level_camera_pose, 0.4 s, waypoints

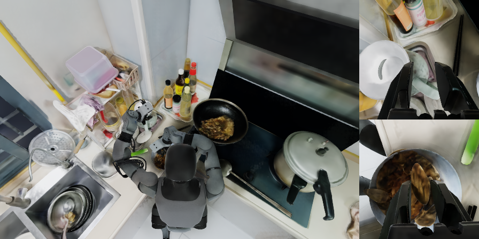R -78 916 397, -31 91 -27, -61 3 79, 24. L -147 812 583, 46 68 57, 59 24 -77, 27. Camera 999, 2 83 56, 100 -3 0
R480729349469591473439503579024 L463703396546568557559524423027

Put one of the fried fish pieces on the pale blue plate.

R479735349470592475437501577020 L463703396546568557559524423028
